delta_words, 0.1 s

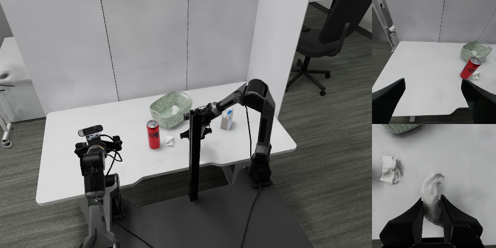R 40 950 947, -10 92 38, 97 0 26, 25. L -310 754 734, -18 49 85, 97 -5 23, 100. Camera 1013, 0 67 74, 100 0 0

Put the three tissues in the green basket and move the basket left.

R left 2 up 9 near 1 tipaway 1 ccw 1 tipleft 1 close 4 L right 0
